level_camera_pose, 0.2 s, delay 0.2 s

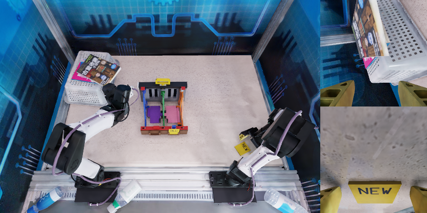R 422 954 309, -34 93 -16, 44 1 -90, 72. L -257 799 537, -48 39 79, 20 92 -33, 46. Camera 970, -1 87 49, 100 1 0
R605739327466593484544501410072 L436700384452539579520592467046

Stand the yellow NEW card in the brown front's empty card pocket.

R604739327466592483544500410072 L436699384452538579520592467045
